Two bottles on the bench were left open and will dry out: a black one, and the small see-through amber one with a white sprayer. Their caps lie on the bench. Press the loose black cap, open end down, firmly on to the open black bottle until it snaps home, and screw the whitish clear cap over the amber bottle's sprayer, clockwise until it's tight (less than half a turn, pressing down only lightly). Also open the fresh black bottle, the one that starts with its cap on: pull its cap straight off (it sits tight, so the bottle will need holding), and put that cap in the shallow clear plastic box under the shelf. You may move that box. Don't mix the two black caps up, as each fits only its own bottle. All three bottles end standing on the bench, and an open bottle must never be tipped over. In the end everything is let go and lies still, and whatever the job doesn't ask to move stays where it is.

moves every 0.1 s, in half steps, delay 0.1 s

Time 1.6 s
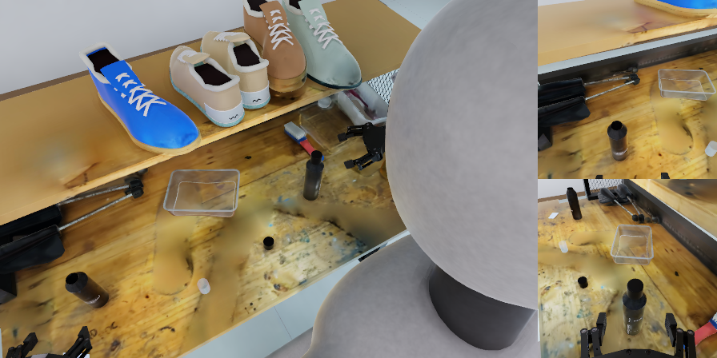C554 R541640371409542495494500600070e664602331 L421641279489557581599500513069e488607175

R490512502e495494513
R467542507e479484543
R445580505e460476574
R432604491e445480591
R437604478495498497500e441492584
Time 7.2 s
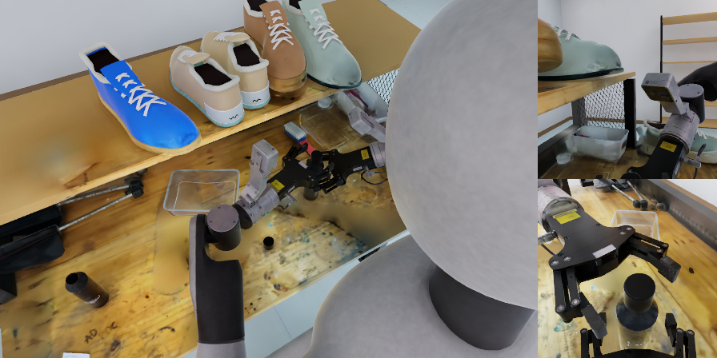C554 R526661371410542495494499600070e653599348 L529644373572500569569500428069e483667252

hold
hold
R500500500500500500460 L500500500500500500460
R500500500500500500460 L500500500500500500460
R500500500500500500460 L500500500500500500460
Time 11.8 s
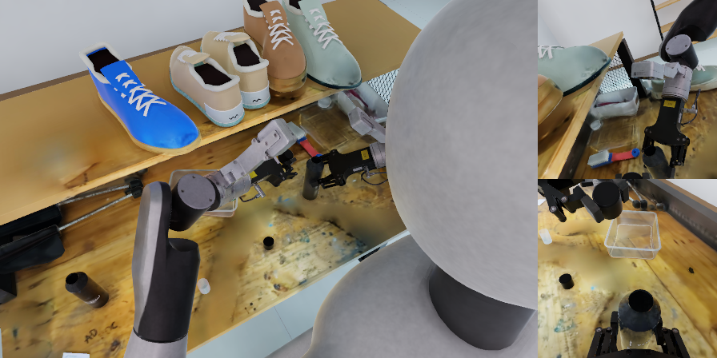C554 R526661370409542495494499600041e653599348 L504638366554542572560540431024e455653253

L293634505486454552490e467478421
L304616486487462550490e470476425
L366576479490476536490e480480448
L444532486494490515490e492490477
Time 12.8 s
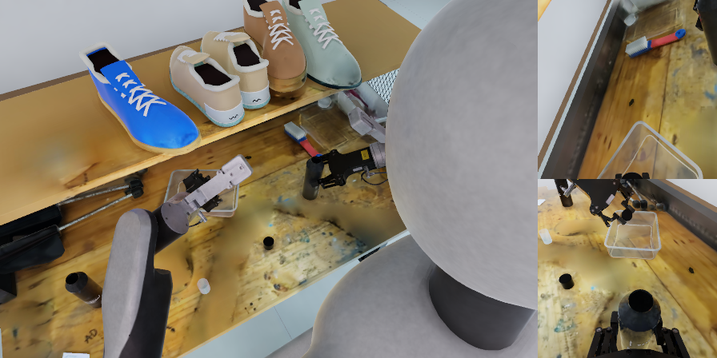C554 R526661370409542495494499600041e653599348 L465662366512561578563556447024e452652244

L500584568491454495490e572556573
L520566556492466498490e564542566
L522524527496488498490e532518533
L509502509
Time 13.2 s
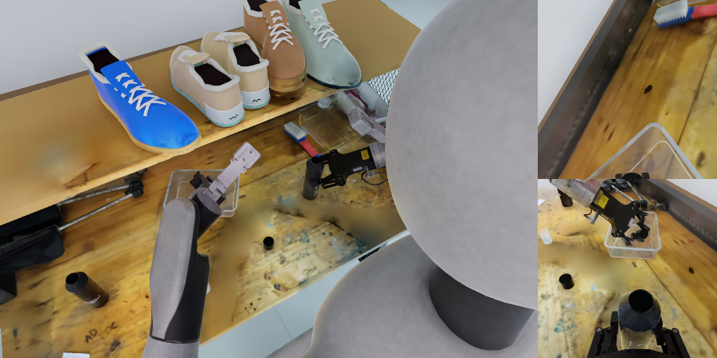C554 R526661370409542495494499600041e653599348 L465675376494565576575553460024e461658252

hold
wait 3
R500500500500500500522 L499498502502500501516
R500500500500500500522 L499498502502500501516
R499500502500500500520 L500500500500500500513
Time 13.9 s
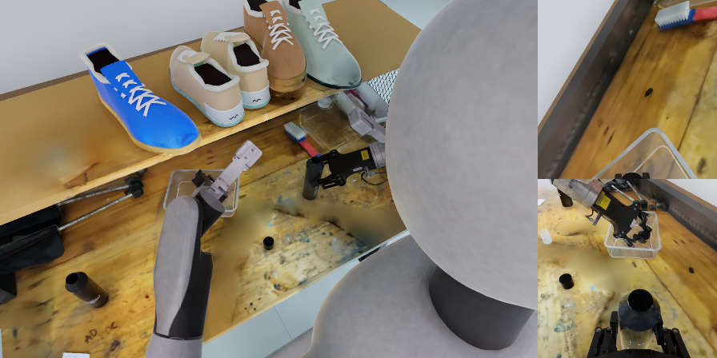C554 R526661370410542495494500600058e653599348 L465675376494564576575554461037e462658253

R499498502500500500506
hold
hold
hold
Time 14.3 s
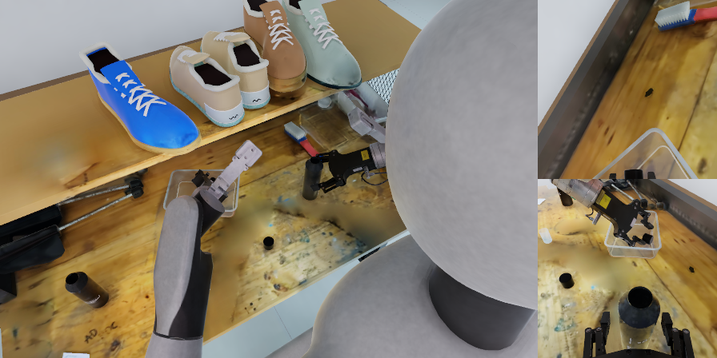C554 R526661370410542495494500600061e655599346 L465675376494564576575553460038e460658251

R524474502499500502507 L503474477503516499500
R550448504499500502507 L506448455506532501500
R560434511502502501505 L495436445507534504500
R560432511 L496440444507534504500
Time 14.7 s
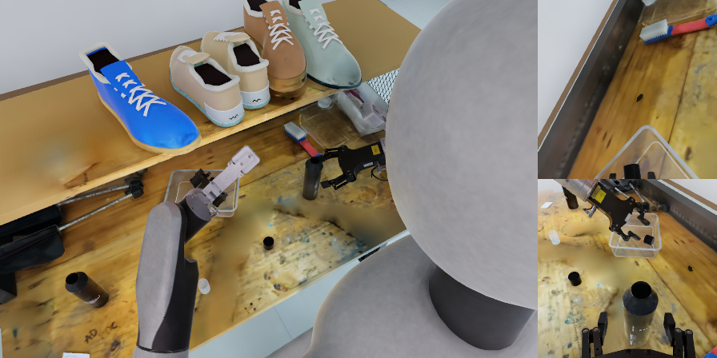C554 R534653370410543493493501600068e660600338 L467666369509562578566554449038e455654247

R557428503501516494500 L506434446494532499500
R556424498501532485500 L517432448479528498500
R531446494504520493500e523540431 L505444478490514502500
R508476498504504500500e506526476 L496474498e476474503
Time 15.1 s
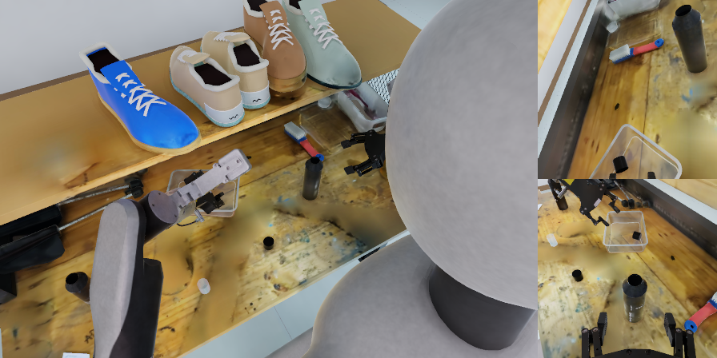C554 R544641370413549505506500600068e667604324 L470655360524567570556549434038e447647244

R499494502 Le487486495
hold
hold
hold
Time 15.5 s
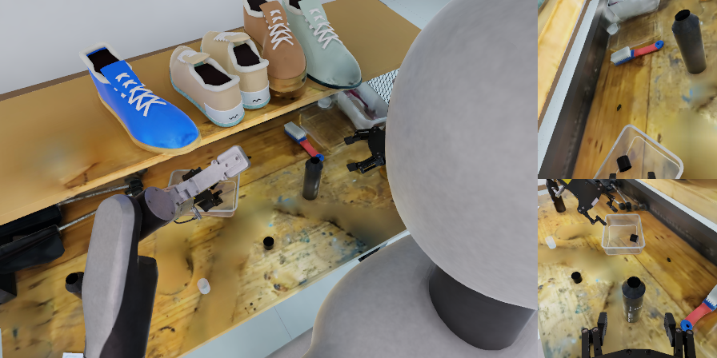C554 R544640370413549505506500600068e667606322 L470654360524567570556549433038e444644244

L507500499498504499500e496494503
L524508497496512498500e488486505
L546520490492522498500e479476505
L562530481488530496500e472464506
L568536470487534495500e466454504
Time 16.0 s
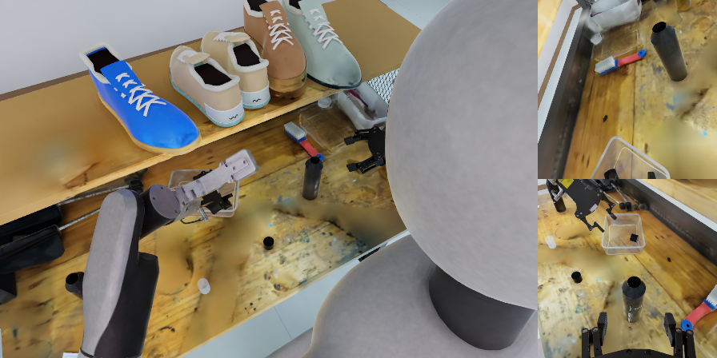C554 R544641370413549505506500600068e667606322 L480658358536569562547544423038e441640245

L564542457482534491500e463446501
L556546446480532487500e462440498
L541544440477528483500e465436493
L526538434476520481500e468434488
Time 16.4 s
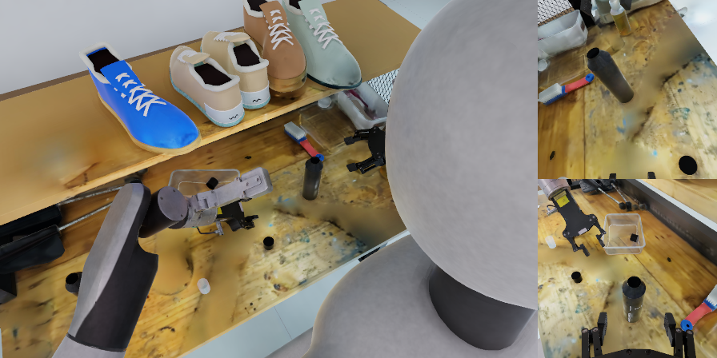C554 R544641370413549505506500600068e667606322 L494666347557571541529528409038e435630244

L508530438477510479500e472434480
L494522447478502477500e477438479
L484514458481496476500e483446477
L476506469486490479500e488454476
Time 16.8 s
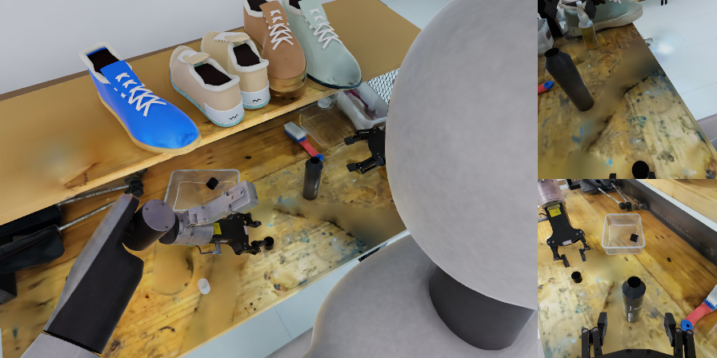C554 R544641370413549505506500600068e667606322 L496670335572564527529509405038e430618241

L473502479490488481500e493462476
L475500487492488485500e494472481
L482500495495492493500e498482487
L490500497e498492495
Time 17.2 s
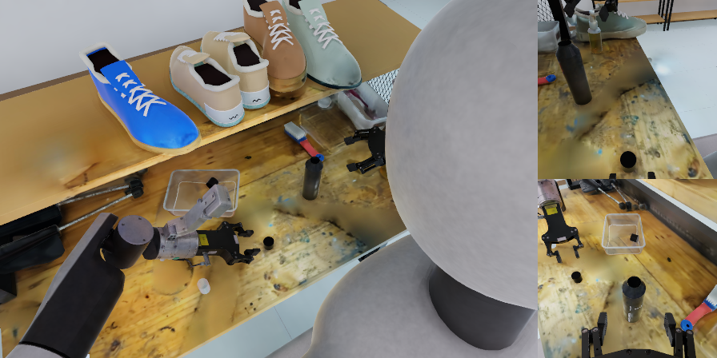C554 R544641370413549505506500600068e667606322 L492670332576558529536500407038e429612238

L496500500
hold
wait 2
L518518512e501512514
L563552531e505536546
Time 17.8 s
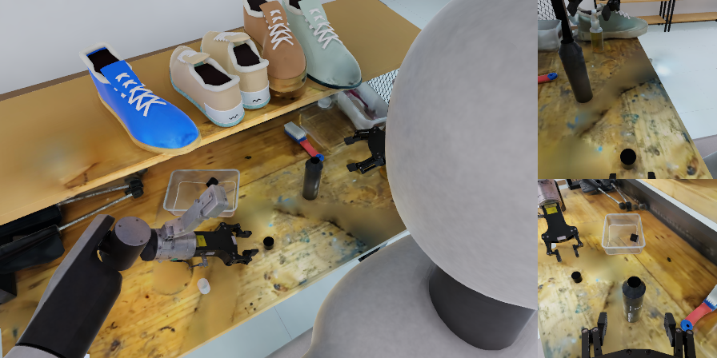C554 R544641370413549505506500600068e667606322 L492671333576558530537500407038e429613239

L582562530e508544554
L552536509e506526531
L513510500
L501504498
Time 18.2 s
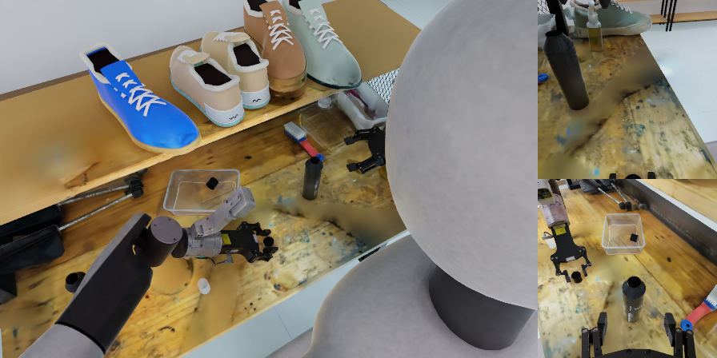C554 R544641370413549505506500600068e667606322 L502678337576557529536500407038e430618245

hold
hold
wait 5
L500500500500500500462
L500500500500500500463
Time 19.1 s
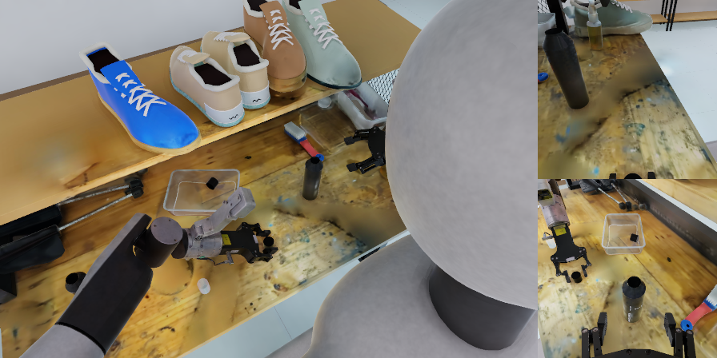C554 R544641370413549505506500600068e667606322 L502679337576558529536500407025e430618245

L500500500500500500475
L500500500500500500477
L500500500500500500477
L500500500500500500477
L500466500
L500432500
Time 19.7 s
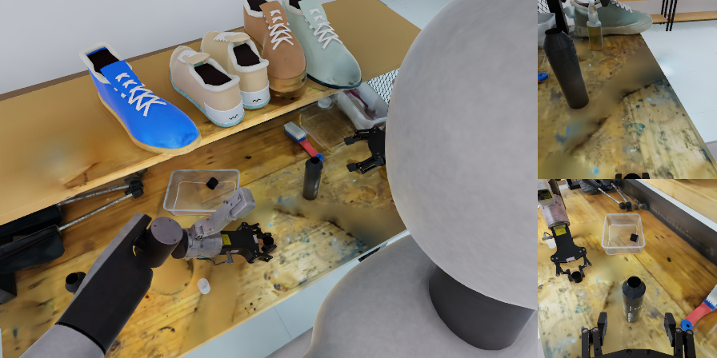C554 R544641370413549505506500600068e667606322 L503677336576558529536498407024e429616245

L508430484499502515490
L517450464493506530490
L526454455490510536490
L526454455490510536490
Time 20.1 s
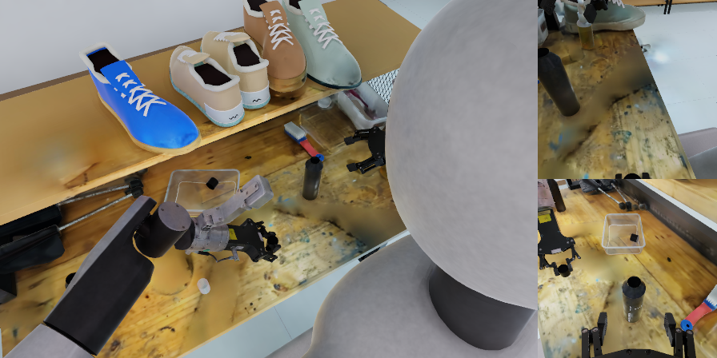C554 R544641370413549505506500600068e667606322 L506666328564574521533498406024e428611245

L518468475498506521490
L506484497503504506490
L499496502
hold
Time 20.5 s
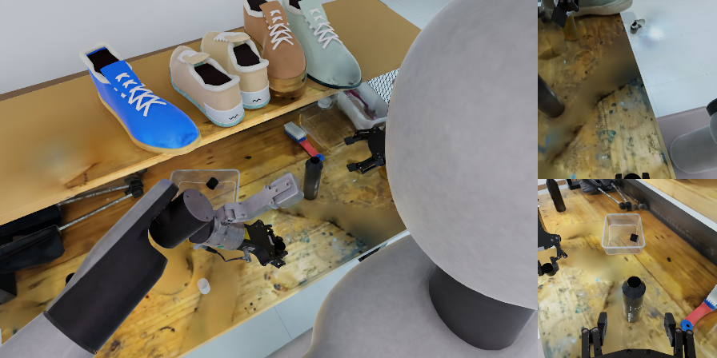C554 R544641370413549505506500600068e667606322 L508663326560578519531500405024e428609247

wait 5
L505498503e500500509
L521496507497504501490e499496531
L544494512495510502490e503486563
L560494514494516506490e507474590
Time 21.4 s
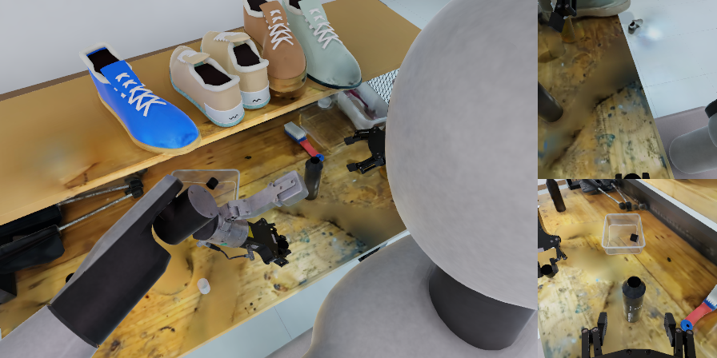C554 R544641370413549505506500600068e667606322 L512662327560578516528498404024e428606254

L564498512492520514490e516456610
L560504507490522524490e528434622
L544514503488520535490e544412626
L518524500490518544490e561394616
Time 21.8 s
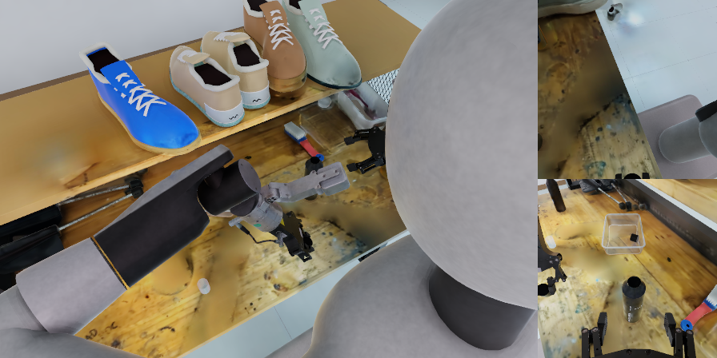C554 R544641370413549505506500600068e667606322 L524664328545589500515492401024e436592277

L487530502491516554490e578382600
L457530509495510561490e591376585
L432522516500504564490e599380562
L415510523504500561490e598394541
